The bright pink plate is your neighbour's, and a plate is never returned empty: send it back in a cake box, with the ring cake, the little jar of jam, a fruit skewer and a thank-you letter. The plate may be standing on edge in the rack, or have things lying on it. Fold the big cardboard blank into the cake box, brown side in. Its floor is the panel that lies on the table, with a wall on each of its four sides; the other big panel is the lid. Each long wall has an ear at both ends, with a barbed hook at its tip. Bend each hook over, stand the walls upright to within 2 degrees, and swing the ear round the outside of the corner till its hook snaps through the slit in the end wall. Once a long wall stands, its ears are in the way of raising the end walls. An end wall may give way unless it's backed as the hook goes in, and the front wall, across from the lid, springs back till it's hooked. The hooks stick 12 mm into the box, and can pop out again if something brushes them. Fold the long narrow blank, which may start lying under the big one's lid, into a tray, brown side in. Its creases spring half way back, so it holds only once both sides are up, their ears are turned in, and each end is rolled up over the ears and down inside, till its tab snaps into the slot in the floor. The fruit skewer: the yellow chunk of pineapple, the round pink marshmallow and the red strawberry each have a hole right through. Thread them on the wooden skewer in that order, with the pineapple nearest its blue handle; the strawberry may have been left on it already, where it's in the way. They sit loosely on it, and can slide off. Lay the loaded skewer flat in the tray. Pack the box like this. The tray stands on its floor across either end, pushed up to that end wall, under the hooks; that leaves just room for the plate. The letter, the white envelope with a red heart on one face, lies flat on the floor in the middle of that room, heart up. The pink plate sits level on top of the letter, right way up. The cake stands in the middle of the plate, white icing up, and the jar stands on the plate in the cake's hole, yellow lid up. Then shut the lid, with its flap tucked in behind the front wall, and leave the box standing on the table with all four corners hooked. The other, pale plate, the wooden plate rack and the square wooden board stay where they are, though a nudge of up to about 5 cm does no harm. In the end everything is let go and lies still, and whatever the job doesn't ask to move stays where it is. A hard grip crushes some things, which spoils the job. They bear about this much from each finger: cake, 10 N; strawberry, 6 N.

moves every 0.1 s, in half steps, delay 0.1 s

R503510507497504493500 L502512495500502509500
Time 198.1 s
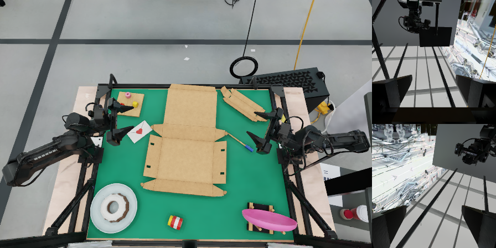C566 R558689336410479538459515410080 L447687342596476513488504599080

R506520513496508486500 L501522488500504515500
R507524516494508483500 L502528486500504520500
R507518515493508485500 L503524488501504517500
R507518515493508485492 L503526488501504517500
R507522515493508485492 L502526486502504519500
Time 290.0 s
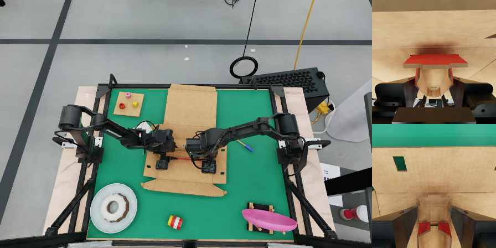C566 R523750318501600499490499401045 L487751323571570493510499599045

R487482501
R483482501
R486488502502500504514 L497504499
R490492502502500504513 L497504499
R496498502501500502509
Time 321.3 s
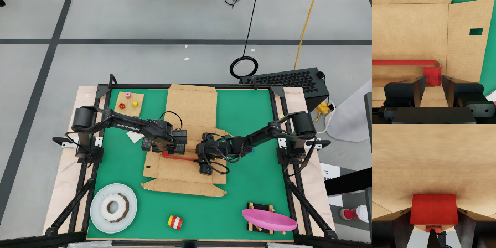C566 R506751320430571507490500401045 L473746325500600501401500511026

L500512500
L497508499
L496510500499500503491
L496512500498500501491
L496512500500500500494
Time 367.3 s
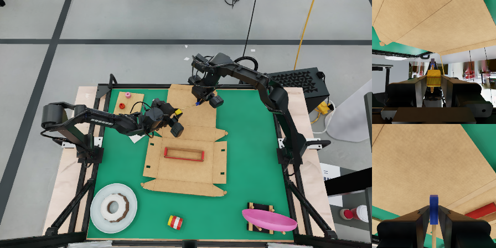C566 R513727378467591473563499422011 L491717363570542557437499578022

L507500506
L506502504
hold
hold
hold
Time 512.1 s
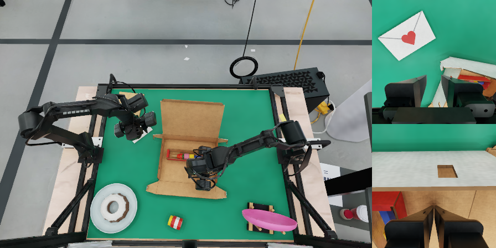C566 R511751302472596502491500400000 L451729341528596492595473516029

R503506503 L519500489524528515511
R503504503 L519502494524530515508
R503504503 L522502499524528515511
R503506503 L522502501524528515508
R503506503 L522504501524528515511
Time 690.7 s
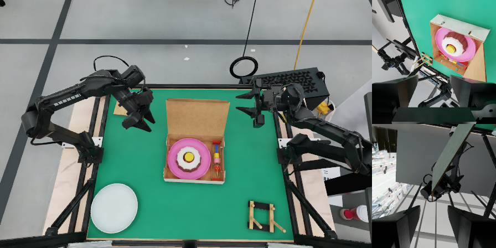C566 R545685355400499505495517401039 L465688333563559449505562579058

L499496503495494498500
hold
hold
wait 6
R487500501
R475500502
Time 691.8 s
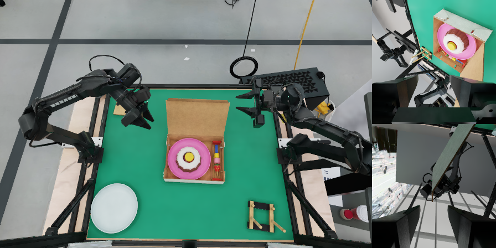C566 R545685355400500505495516401039 L465687333565557450504564577058

R472498501
R473496503
R472496501
R472496501
R474498501
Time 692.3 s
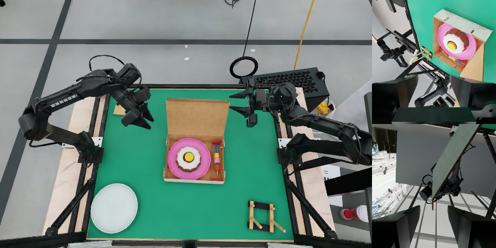C566 R538685356400500505495516401039 L465687333565557450504564577058

R472498501503500501500
R472498501
R485498500503500501467
R496498500500500500467
R500498500500500500478
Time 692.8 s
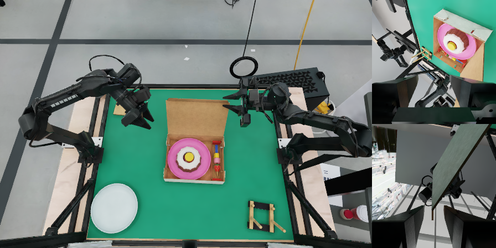C566 R533685356400500505495517402008 L465687333565557450504564577058

hold
hold
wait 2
R499496487513500501500
R498492477526500499500
R498494477526500499500
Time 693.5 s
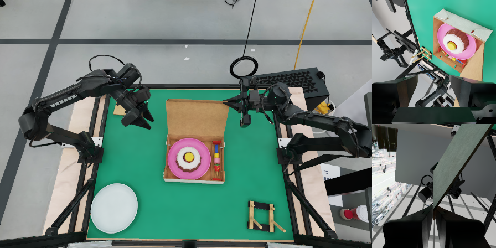C566 R533684354400499505495525403002 L465687333565557450504564577058

R499496478528502499500
R499494472530500500500
R499496478525500498500
R501498478525500498500
R499498474530502498500
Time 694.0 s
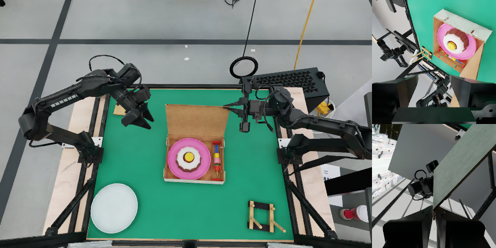C566 R533683349400500505495546411002 L465687333565557450504564577058

R498496477526500499500
R498498477526500499500
R499500474528500499500
R498500477526500499500
R499500478526502499500
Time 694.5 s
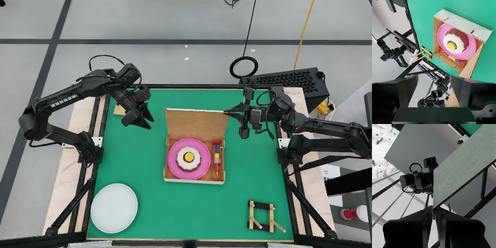C566 R532683343400500505496567426002 L465687333565557450504564577058

R499502472530500498500
R501502478525500498500
R499502478526500499500
R499502472530500500500
R498504477525500498500
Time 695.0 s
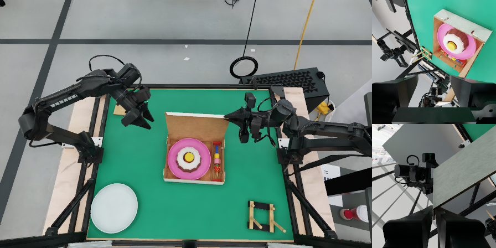C566 R532683336400499505497583444002 L465687333565557450504564577058

R499504478525502498500
R499504474530502498500
R499504478526500499500
R500506480526500499500
R498508477530500498500
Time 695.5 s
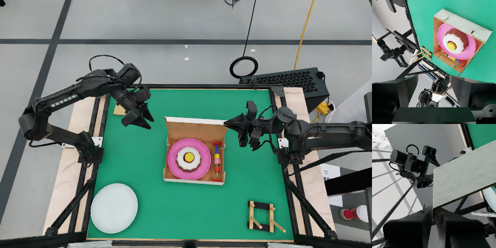C566 R532684331400499505498593463002 L465687333565557450504564577058

R499506478525500498500
R498508481525502498500
R499508474528500499500
R499508478526500499500
R498510481526502499500
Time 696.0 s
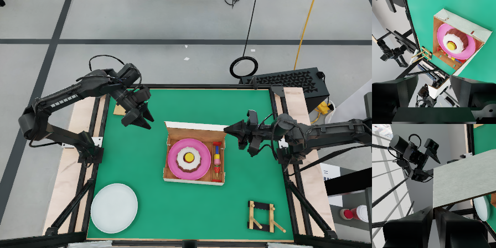C566 R531685326400500505499599488003 L465687333565557450504564577058

R498512475530500498500
R498512481525500498500
R499510483523500498500
R500512480525500498500
R499512478527502497500
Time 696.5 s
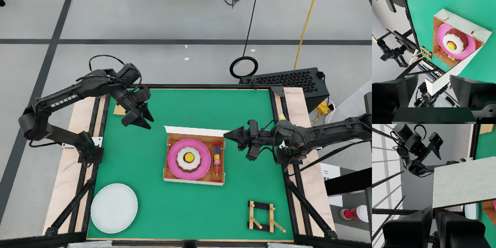C566 R531687321400499505500599510003 L465687333565557450504564577058

R499512483525502498500
R498512486521500497500
R498512486521500497500
R498512486519500498500
R499510487517500499500
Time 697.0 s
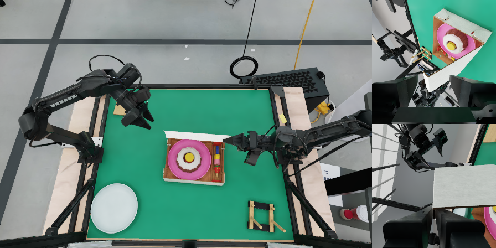C566 R531690317400500506501596529003 L465687333565557450504564577058

R500510491514500498500
R500510489514500498500
R500508489514500498500
R499508492513500499500
R499508494511500500500
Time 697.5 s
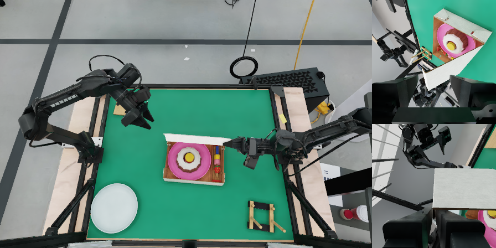C566 R531691315400500506502592540003 L465687333565557450504564577058

R499508494508500499500
R499508494510500498500
R499508494510500498500
R499510494512500497500
R500510491512500497500
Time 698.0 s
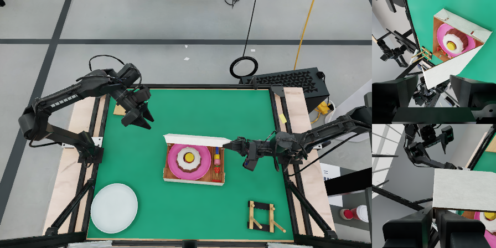C566 R531692313400500506502588547003 L465687333565557450504564577058

R500510491513500499500
R499510492513500499500
R499510494511500500500
R500508496508500499500
R501504497
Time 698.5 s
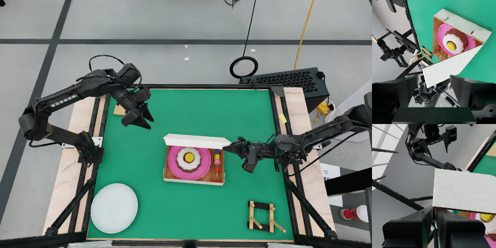C566 R531693312400499506502583555003 L465687333565557450504564577058

hold
hold
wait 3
L509502496
L523502492
L528502490
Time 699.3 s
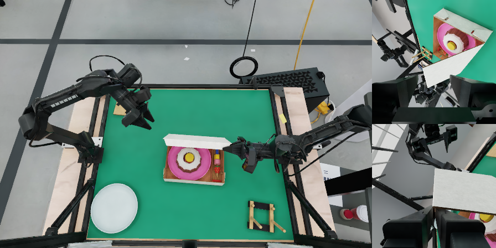C566 R531693312400499506503583556003 L467687332565557450504564577058

L529502491501502502500
L528502490
L528502490
L528502490
L523502492
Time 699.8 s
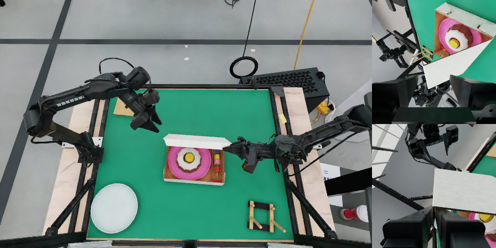C566 R531693312400499506503583556003 L474688329564558449504564577058

L523502492
L527502492
L528502490
L528502490
L528502490
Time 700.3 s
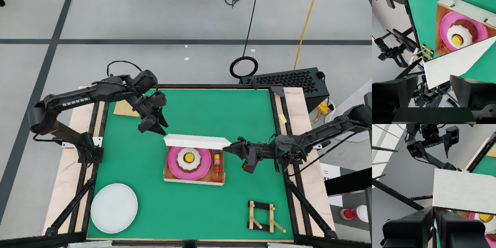C566 R531693312400499506503583556003 L480688327564558449504563577058

L529502491500502500500
L528502490
L523502492
L522502490
L525502491
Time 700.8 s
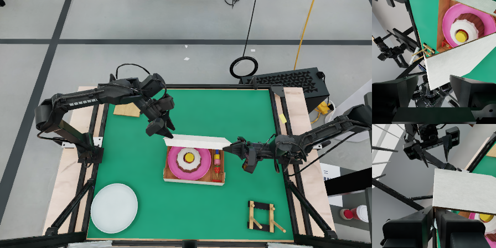C566 R531693312400499505503583556003 L486689325563558448505563577058

L527504488
L527504488
L527504488
L527504488
L527504488500502500500
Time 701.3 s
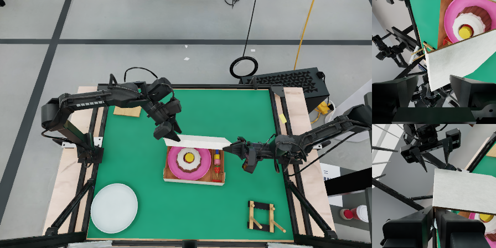C566 R531693312400499505503583556003 L493690321563558448505563577058

L524504489
R500500500500500500522 L516506486
R500500500500500500522 L512508482
R510498498498500501514 L508512474505502502500
R521496497 L505514476512502503500
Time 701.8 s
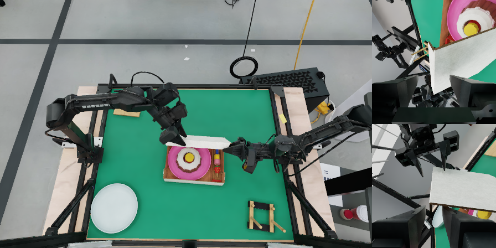C566 R531694311400500505503583556024 L497692317562559448505563578058

R528498499 L502514475515504504500
R528498499 L501518473515504504500
R522498499 L502514479511504504500
R522498501 L502516479511504506500
R527496501 L502518479516504506500
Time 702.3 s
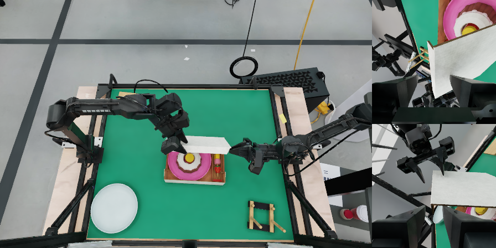C566 R537695310400501504503583556024 L497695312559566454506553584058

R529498500 L502522475518504507500
R529496500 L503524477517504508500
R520498500 L502516484511502506500
R515504509498500496500 L501514488511502504500
R516508517496502495500 L501514488512502503500
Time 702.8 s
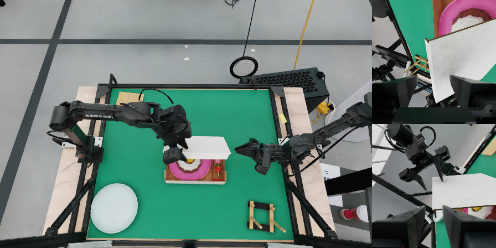C566 R543694311400501506504583556024 L498699307554574461506542590058

R518512520495500494500 L502518484513502505500
R518510520495500494500 L502518484511502506500
R518510520495500494500 L502518484511502506500
R516508517496500495500 L501518487511502506500
R516508521494502492500 L502520484513502505500
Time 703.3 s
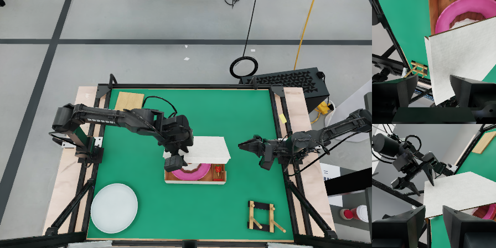C566 R548698316400508506510585553024 L498703304550580469506533594058

R515510519492500486500 L502522484516502506500
R516510521489500485500 L502524484517502508500
R516510521490500487500 L502526484517502508500
R512508517491500491500 L502522486513502505500
R508506518493500490495 L503520488513502505500
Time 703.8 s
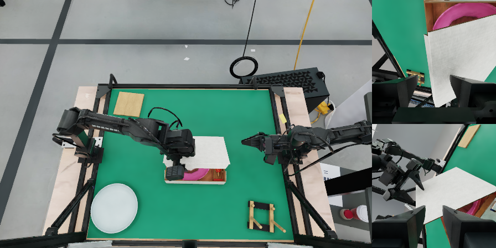C566 R552701321402520505520587546024 L498708300546586479507520598058

R507510521492500486495 L503524488516500506500
R506512524490502487500 L502526486517500508500
R505514522490502487500 L502526486517500508500
R504512518492500488500 L501520488513500505500
R500510520492500488500 L502524490513500505500
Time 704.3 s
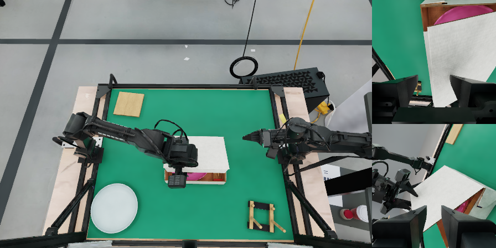C566 R554704327405530505530587538020 L499713297541591491507507599058

R496512519492500488500 L502526490514500507500
R495514522492500486500 L502528490517500508500
R495516522492500486500 L501528488517500508500
R496512519492500488500 L502524490513500505500
R493510518493500490495 L503524492512500503500
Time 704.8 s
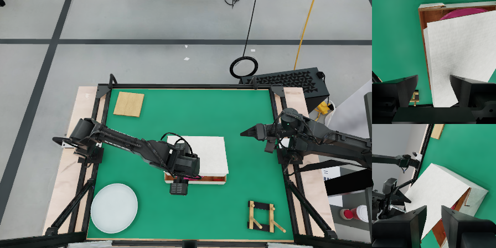C566 R553709332409542503541586532020 L499719294536593502507495600058

R491512519492502488495 L503526492514500502500
R488514523492502486500 L503530492518500501500
R488514523492500486500 L503532492518500501500
R491512519492500488500 L502528495514500502500
R490512517492500488500 L501516497507500501500
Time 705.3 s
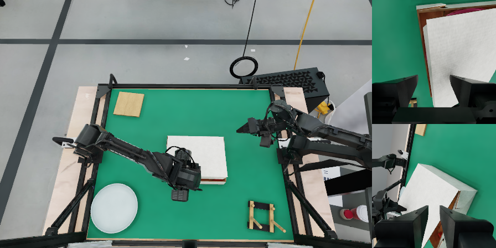C566 R550714337416554499552582525015 L500725293535593514508482598058

R489512520492502486500 L502504499
R487514521492502486500
R487514521492500486500
R488510518493500490500
R489510520492502488500
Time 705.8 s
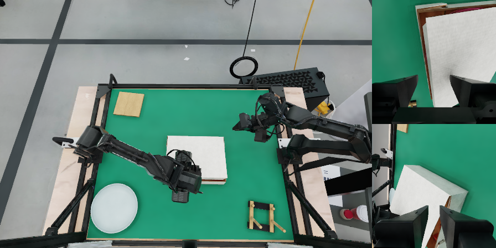C566 R548718342423563495562577518015 L500726293535592515508481598058

R487514521492500486500
R488514523492500486500
R487514521492500486500
R488510518492502488500
R485510515492502488494
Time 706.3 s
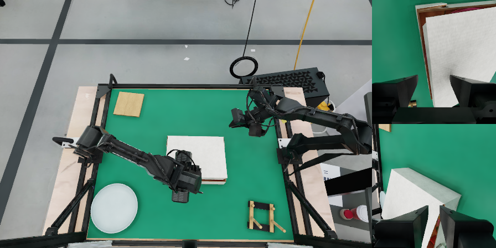C566 R545722346431572490571569512015 L500726293535592515508481598058

R483512516492502488494
R481514517492502486500
R481516517491500484500
R484510514492500488500
R481510511493502490500
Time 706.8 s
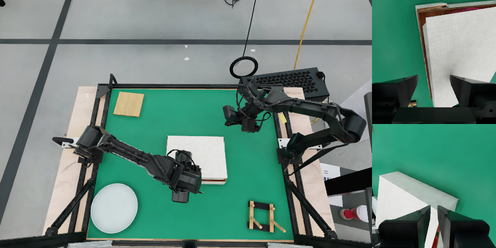C566 R542726350440579485579561506009 L500726293535592515508481598058

R478512510492502488500
R475514509492502486500
R475514509491500484500
R479510507492500488500
R478508505493502490500
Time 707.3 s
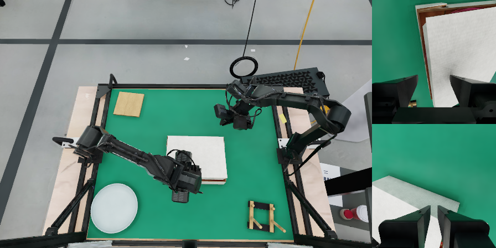C566 R537729351450584479586551501009 L500726293535592515508481598058

R475508502492502488500
R471508500492502486500
R471510500491502484500
R477508502492502488500
R477506502493502490500
